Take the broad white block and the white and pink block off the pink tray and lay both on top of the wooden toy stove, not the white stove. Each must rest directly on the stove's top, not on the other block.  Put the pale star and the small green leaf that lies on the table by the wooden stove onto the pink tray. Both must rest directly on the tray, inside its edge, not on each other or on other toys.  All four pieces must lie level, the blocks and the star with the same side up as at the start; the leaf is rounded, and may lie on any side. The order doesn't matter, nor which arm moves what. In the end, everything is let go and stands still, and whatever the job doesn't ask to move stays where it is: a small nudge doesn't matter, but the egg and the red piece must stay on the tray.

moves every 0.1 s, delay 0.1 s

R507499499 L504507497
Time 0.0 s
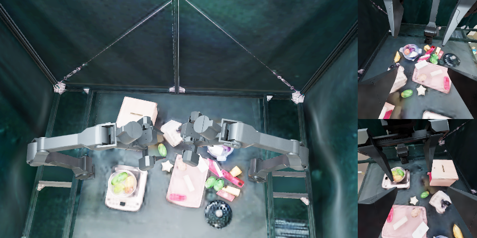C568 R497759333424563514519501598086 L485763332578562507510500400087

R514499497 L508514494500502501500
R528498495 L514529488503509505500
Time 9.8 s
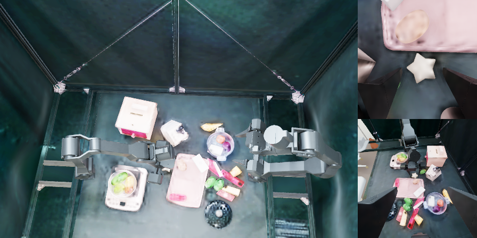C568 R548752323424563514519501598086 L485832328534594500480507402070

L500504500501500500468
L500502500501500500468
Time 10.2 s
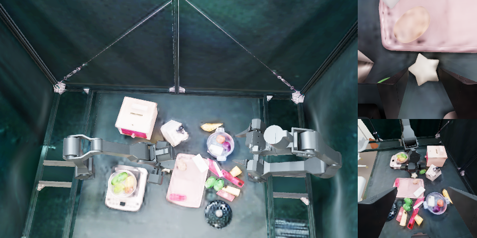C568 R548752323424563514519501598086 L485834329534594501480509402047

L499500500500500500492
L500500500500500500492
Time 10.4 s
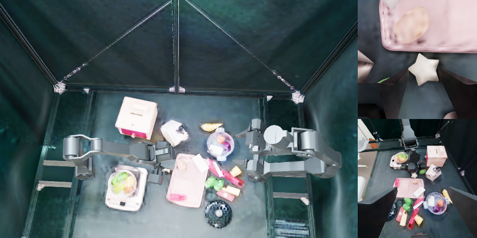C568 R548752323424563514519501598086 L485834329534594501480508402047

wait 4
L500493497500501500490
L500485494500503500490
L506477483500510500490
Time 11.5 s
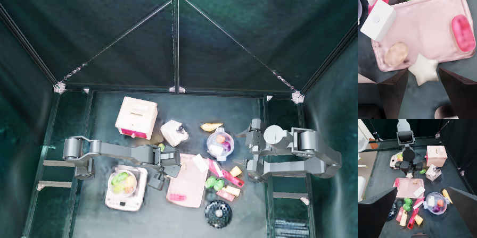C568 R548752323424563514519501598086 L492824318533594492455508411047

L529511483501520500490
L519517492500512500490
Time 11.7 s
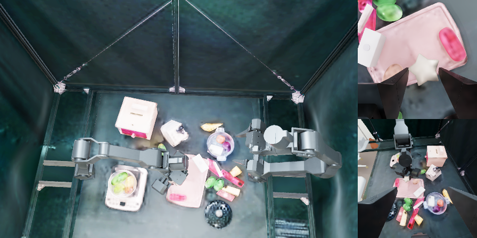C568 R548752323424563514519501598086 L498825312531594486440508420047

L511516496500507500490
L504513498
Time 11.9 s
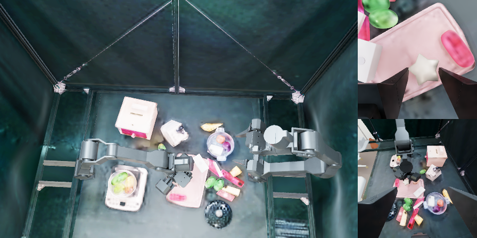C568 R548752323424563514519501598086 L501829311530594484434508425047

L502509500
L501504500
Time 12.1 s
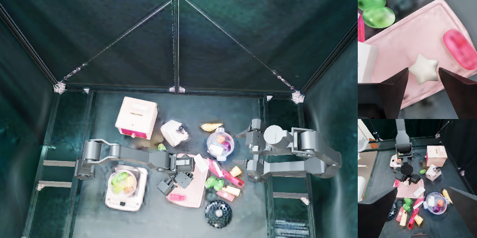C568 R548752323424563514519501598086 L502831311530594484434508426047

hold
hold
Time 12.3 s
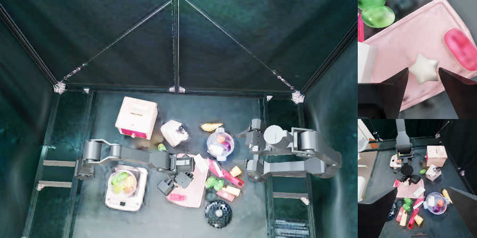C568 R548752323424563514519501598086 L502832311530594483434508426047

hold
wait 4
L500500500500500500518
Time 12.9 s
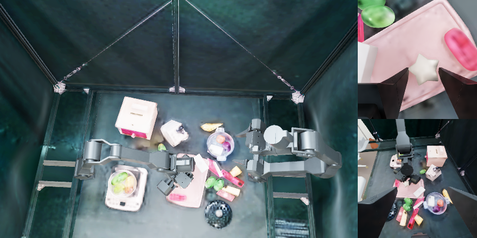C568 R548752323424563514519501598086 L502832311530594483434508426047

L500500500500500500518
L500500500500500500513
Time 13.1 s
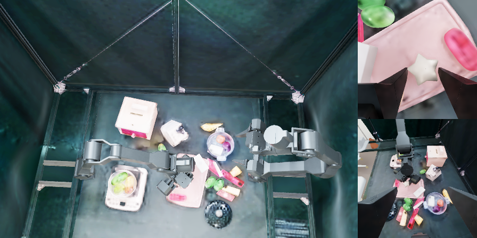C568 R548752323424563514519501598086 L502832311530594483434508426059

L500499500
L498491500
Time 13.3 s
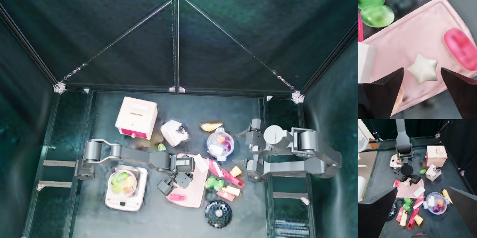C568 R548752323424563514519501598086 L502832311529594483434508426064

L496482499
L503478501501502500500
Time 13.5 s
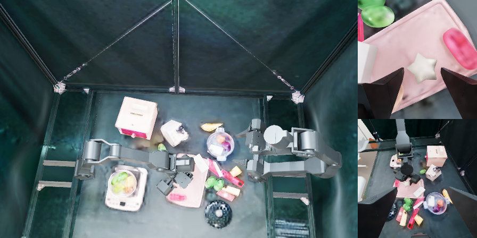C568 R548752323424563514519501598086 L502830311529594483434508426064

L512477504501504500500
L526478518503509501500
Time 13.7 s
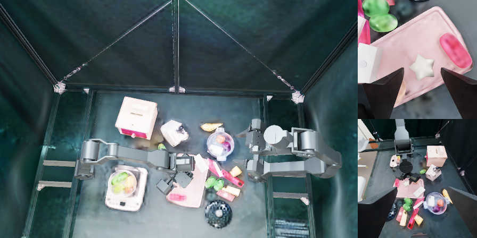C568 R548752323424563514519501598086 L503825311529594483432508427064

L535479531504513502500
L537483539504514502500
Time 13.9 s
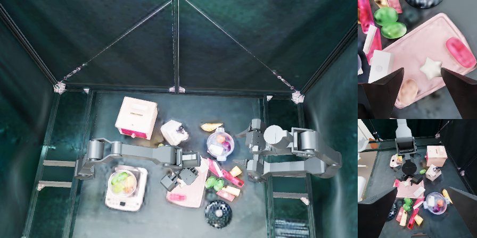C568 R548752323424563514519501598086 L509821315527595483427508432064

L534486540504513503500
L524495531503508502500
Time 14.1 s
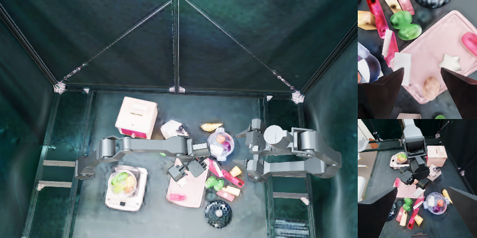C568 R548752323424563514519501598086 L516819323523596483421509440064

L515502520502504501500
L508503508
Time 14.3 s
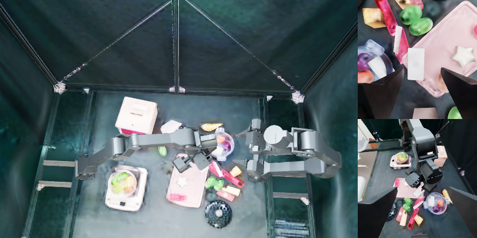C568 R548752323424563514519501598086 L520818329521596484418508444064

L502500502
hold
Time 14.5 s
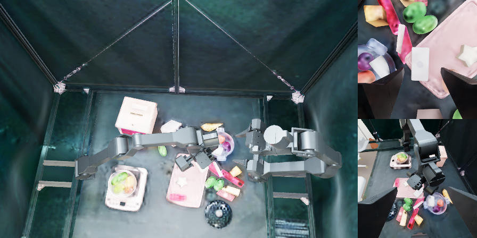C568 R548752323424563514519501598086 L521819330520597484418508444064

hold
hold
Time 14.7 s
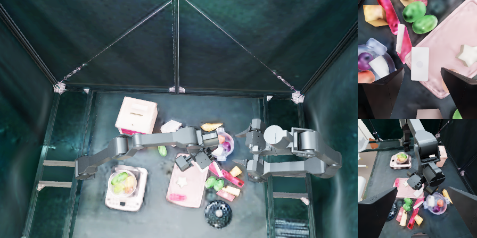C568 R548752323424563514519501598086 L521819330520597484417508444064

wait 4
L501506500
L502512499
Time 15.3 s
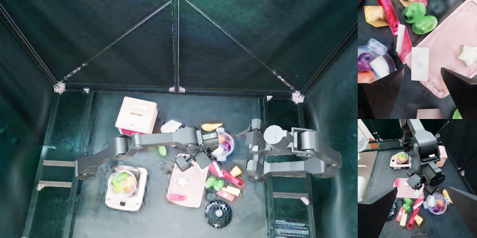C568 R548752323424563514519501598086 L521819330521597484417508444064

L504520498
L504525497
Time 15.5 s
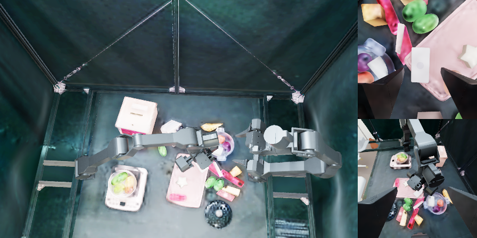C568 R548752323424563514519501598086 L522823330521596484417509444064

L504522496
L503516498
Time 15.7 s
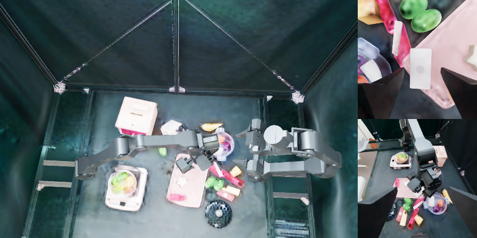C568 R548752323424563514519501598086 L523827329521597484417508444064

L502510499
L501509499
